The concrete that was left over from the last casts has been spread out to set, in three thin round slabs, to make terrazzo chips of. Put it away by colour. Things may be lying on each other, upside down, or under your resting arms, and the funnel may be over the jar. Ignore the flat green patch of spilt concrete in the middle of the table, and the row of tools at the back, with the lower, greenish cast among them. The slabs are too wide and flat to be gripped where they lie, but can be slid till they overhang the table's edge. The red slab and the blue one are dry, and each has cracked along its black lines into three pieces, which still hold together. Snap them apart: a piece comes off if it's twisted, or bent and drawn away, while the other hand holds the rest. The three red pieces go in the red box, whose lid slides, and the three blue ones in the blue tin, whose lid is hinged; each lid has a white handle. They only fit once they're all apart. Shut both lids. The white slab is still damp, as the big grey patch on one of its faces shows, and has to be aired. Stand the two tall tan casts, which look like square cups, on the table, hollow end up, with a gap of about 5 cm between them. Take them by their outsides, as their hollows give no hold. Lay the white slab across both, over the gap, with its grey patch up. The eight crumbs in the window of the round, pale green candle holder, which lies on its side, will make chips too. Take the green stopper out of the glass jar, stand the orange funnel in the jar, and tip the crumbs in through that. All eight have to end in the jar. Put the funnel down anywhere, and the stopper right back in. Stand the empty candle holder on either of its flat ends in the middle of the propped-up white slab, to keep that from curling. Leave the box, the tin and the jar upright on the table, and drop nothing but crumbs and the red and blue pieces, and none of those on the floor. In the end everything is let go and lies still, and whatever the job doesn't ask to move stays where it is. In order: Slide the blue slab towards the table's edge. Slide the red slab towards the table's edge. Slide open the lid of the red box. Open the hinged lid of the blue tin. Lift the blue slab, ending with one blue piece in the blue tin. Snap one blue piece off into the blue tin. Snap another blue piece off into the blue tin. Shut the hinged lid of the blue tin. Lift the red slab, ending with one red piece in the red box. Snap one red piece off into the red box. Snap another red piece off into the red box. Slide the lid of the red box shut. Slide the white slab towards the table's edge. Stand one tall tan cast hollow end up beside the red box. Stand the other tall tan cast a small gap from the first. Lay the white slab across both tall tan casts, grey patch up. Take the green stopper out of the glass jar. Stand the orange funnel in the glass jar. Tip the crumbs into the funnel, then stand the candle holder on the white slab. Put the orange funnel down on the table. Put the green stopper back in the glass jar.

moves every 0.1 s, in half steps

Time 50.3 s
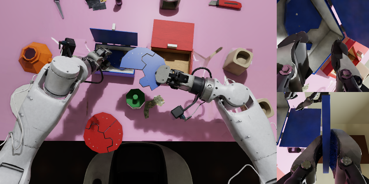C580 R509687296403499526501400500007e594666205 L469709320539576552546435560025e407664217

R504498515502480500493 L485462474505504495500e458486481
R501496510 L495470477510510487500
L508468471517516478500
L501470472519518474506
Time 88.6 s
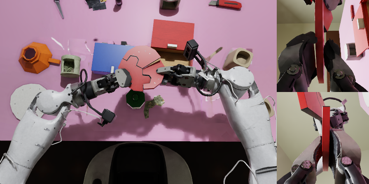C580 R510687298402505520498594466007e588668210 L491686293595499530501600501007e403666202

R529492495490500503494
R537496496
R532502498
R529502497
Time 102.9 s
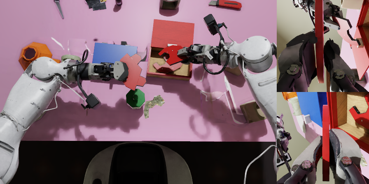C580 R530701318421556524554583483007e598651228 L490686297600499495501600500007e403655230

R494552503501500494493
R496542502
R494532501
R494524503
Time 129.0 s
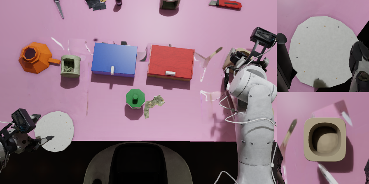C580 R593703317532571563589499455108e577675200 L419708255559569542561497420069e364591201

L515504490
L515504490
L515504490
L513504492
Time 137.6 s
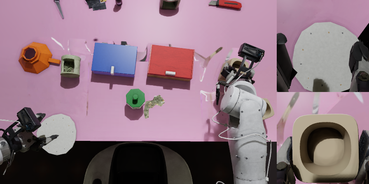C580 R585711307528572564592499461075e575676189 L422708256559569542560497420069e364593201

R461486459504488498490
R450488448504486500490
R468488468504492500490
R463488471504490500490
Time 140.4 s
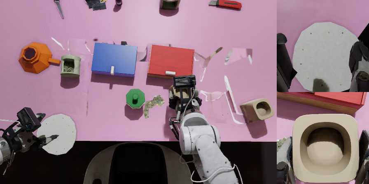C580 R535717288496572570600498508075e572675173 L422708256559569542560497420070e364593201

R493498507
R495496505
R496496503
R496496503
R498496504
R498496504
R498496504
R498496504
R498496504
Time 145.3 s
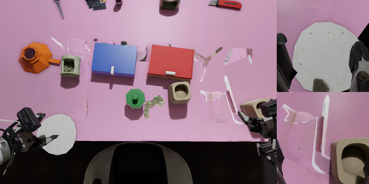C580 R593701272476559577595500530105e597650147 L422708256559569542560497420070e364593201

R540508489500498500500
R533506490
R538508488500498500500e500500500
R529506489e498502500
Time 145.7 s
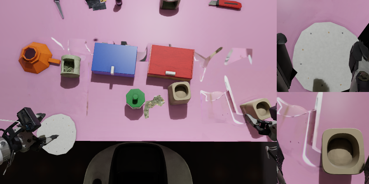C580 R599702271473558577594500533105e598649147 L422708256559569542560497420070e364593201

R527504495
R521504496502500500500
R517504496
R519504494
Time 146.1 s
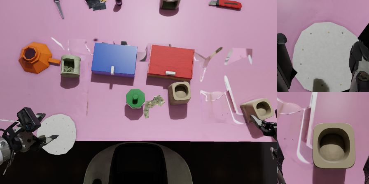C580 R603703270473557577594500533105e598649148 L422708256559569542560497420070e364593201

R519502496500498498500
R517504496
R511506495
R504504497
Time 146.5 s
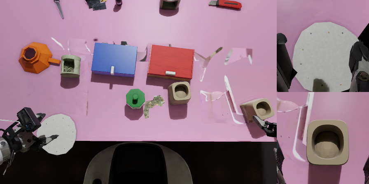C580 R605703270472557577594499534105e599649148 L422708256559569542560497420070e364593201

R502502498
R502502498
R502502498
R502502498
R502504498
R502504498
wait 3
R499522506
R499540512
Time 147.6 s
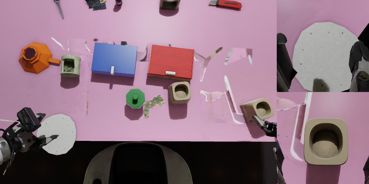C580 R606706270473557577594499534105e599649149 L422708256559569542560497420070e364593201

R498542514
R499528510
R499522508
R501520506
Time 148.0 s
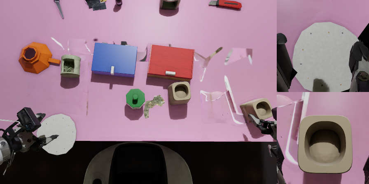C580 R605712272472557577594499534105e599652152 L422708256559569542560497420070e364593201

R502520504
R500516504
R498514504
R500514504
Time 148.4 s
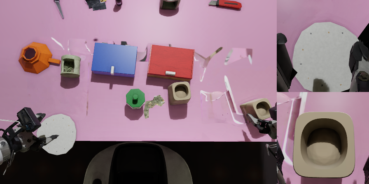C580 R605715272472557577594499534105e599653153 L422708256559569542560497420070e364593201

R500514502
R500512502
R498506502500502502460
R498502502500502502460
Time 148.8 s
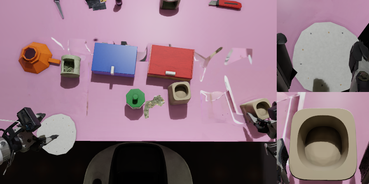C580 R605717272473558577594500534085e598654154 L422708256559569542560497420070e364593201

R500500502500502500460
R502498502502502500460
R500498502502500500460
R500500502500500500460
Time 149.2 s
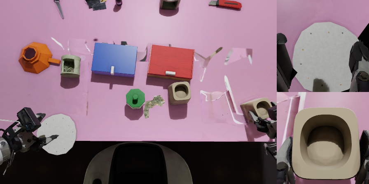C580 R605717272473557577594500534076e598654153 L422708256559569542560497420070e364593201

hold
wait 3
R496470500
R490440499
R462446495504504500490
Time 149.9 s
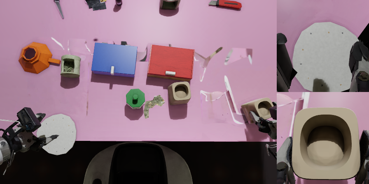C580 R604712272474558577595500532076e597652151 L422708256559569542560497420070e364593201

R438470493504506498490
R422490482502506502490
R421488486502506502490
R421492486502506502490
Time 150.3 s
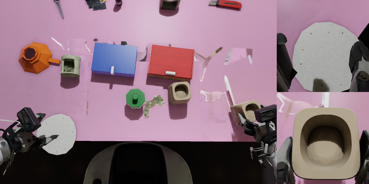C580 R590710269479558578596499527076e590653145 L422708256559569542560497420070e364593201

R421492486504504502490e445508471
R451492492e462508481
R451492492502504502490
R441492491502506498490
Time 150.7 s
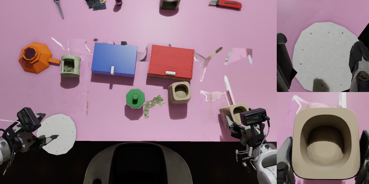C580 R580710267482558579597499524076e582654141 L422708256559569542560497420070e364593201

R417492486502506502490
R449490492
R449490492502502502490
R441492491502506500490
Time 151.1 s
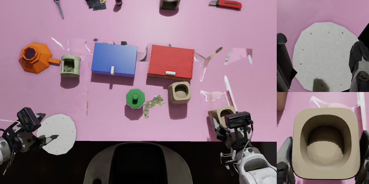C580 R569710264485558580598498520076e576653137 L422708256559569542560497420070e364593201

R419492486503506504490
R449492492
R449492492502502502490
R441490491502506500490
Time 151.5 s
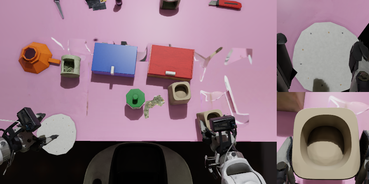C580 R558710262488558580599498516076e569653135 L422708256559569542560497420070e364593201

R419490488502506502490
R448490494
R450492494503502504490
R449496492504506500490
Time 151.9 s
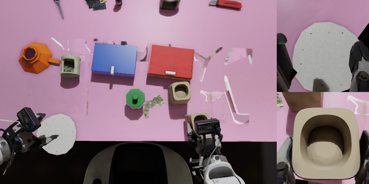C580 R547710260491558581599498512076e563652133 L422708256559569542560497420070e364593201

R439498491e457494493
R449500492500504504490
R472496497
R486506498
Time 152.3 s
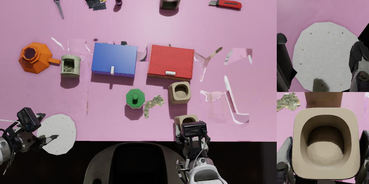C580 R539711258492558581599500510076e557651132 L422708256559569542560497420070e364593201

R496516502
R496518503
R497510506
R498508504
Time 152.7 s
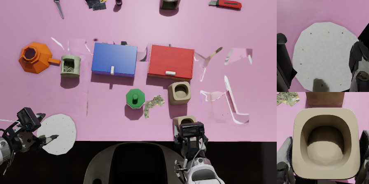C580 R538715258492559581599500510076e557652133 L422708256559569542560497420070e364593201

R498508504
R498508504
R497506506
R499500506
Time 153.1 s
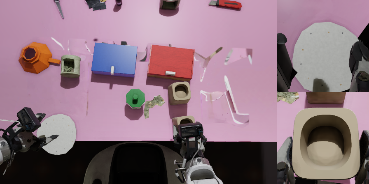C580 R538717258492558581599500510076e557653133 L422708256559569542560497420070e364593201

R500498504
hold
hold
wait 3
R500498502502500500526 L500506482499488488500
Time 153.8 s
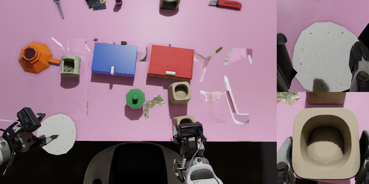C580 R538717258492558581599500510076e556653133 L422708256560567543561496421070e364594201

R500498502502500500526 L501510462497478477500
R500498500500500500523 L497520443493472473495
R500502498500500500507 L497520445493472473495
R501472492 L498520453495476477494
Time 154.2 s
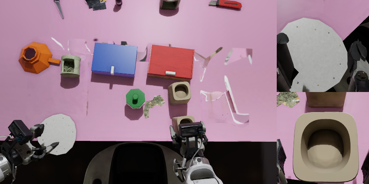C580 R538715258492557582600500510101e557652133 L423710247563557553573482434065e363598199

R504444486 L499516462496480481500
R504428484498498498500 L498514468496482483500
R501456488 L497510477497490490500
R515464506494486497492 L499510474496486485500
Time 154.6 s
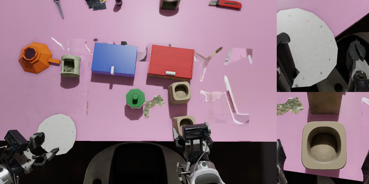C580 R538705257490558581599500512100e559649131 L422711243562551559577473442063e363602197

R534464522491474495492 L500512468496478479500
R539460529497480494494 L500514468496484483500
R542472535497476492491 L500514470496482483495
R543480542493468493492 L498514469497476477495
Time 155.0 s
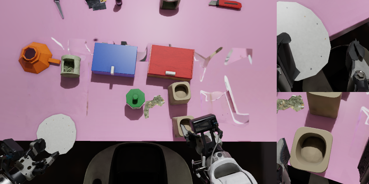C580 R544699261476563574595499531089e568655137 L422713238560543567580462453060e363608193

R562474556493466489486 L501520460493472473495
R562476556493466489490 L498520464495472473500
R564476556493464489486 L500518468495472473500
R564476556493464489491 L498518468495472473500
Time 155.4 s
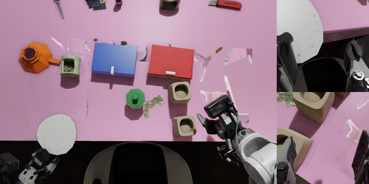C580 R553695271460569561583498556073e586663155 L422716232553534578578445470057e365618186

R566476556493466489486 L499518472495474473495
R562478556493466489490 L499520474495474473495
R562478554491466489486 L501518478495472473494
R560478554491466489491 L500518480495472473500
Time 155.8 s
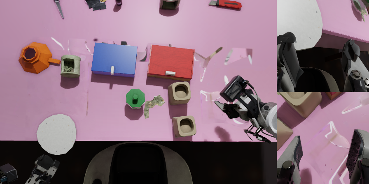C580 R564691280450574545566498575056e604659176 L422718228543526586570430486051e369627180

R558480551491466489486 L500516484495474473500
R553484547491470491490e576420590 L500514486497476477500
R542488535493480493494e557426563 L501512490498484484500
R526496515497492494500 L501512490496482481500
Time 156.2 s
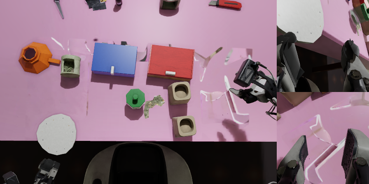C580 R572687288447578532551499586045e616647191 L422721226534522592559419497050e373633175

R510500503 L499514494497476475500e527526459
R502504498 L503516494495472473495e534530452
R502504498e514478500 L498516496495470473495
R502504498e516474500 L498514500497472473500
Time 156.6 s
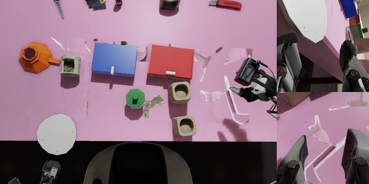C580 R572687289446578532551499586045e618644191 L422723225520519596542410510046e378638168

R506506497 L500516502497472473500
R504504497 L499516506497472473500
R504502498 L501514508497472473500e534524470
R504504498 L501512510499474476500e532520470
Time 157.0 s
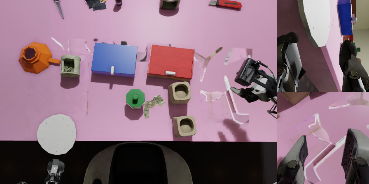C580 R572687288447578532550499586045e619642191 L422726226504519598521404518045e384643164

R502504498e512478501 L499512508499476478500
R502504498e514474502 L499510506498482484500
R506504497 L503508508498484484500
R504502498 L505510511498482480500
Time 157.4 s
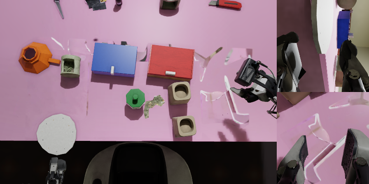C580 R572687288447578532550499586045e620639191 L421728228493521598506403521045e387646162

L507508511498484480500e522512485
L505502507499492490500e516506484
R502504498e506490501
R502504498e506490501
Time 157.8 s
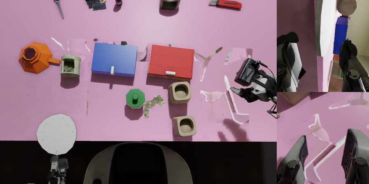C580 R572687288447578532550499586045e621639192 L421729229489522597499402522045e389647160

R502502498
hold
hold
L499508524508498501489
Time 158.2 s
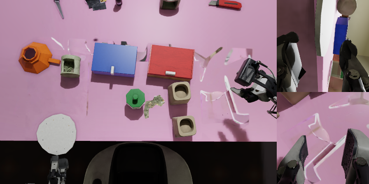C580 R572687288447579532551499586045e621638192 L422729229489521597498402521044e390648160

L497512542514498502489
L495510544514500502493
L493504537506502501492
L496500534502500500493
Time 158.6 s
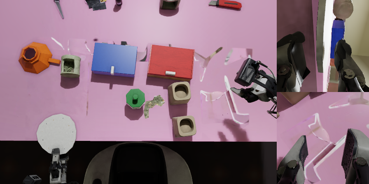C580 R572687288447579532551499586045e621638192 L421731236488515598499401515031e393652163

L496496532502500500495
L499498522
L499484512500502500488
L500468504500502500488
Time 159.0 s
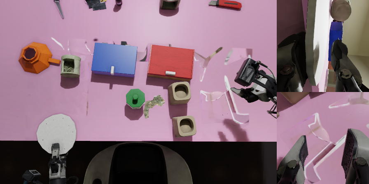C580 R572687288447579532551499586045e621638192 L421728240489515598499401515022e391651164

L498476500500500500475e490482487
L500492498500500500481e499492488
L498500498500500500492
L500500500500500500493
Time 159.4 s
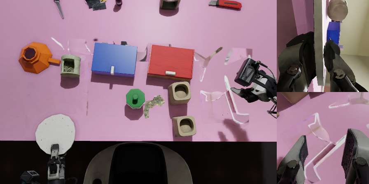C580 R572687288447579532551499586045e621638192 L420727240489515598499401515007e390649163

L500500500500500500493
L500500500500500500493
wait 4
L505470509500502504493
L508440517501506508493
L519436526504514517493
L529450530505520527493
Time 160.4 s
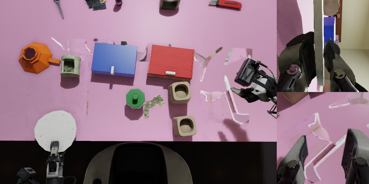C580 R572687288447579532551499586045e621638192 L424717244494513599510401514007e385645163

L533460530506522531493
L531466528506520531493
L533468528506522531493
L534466532507522529493
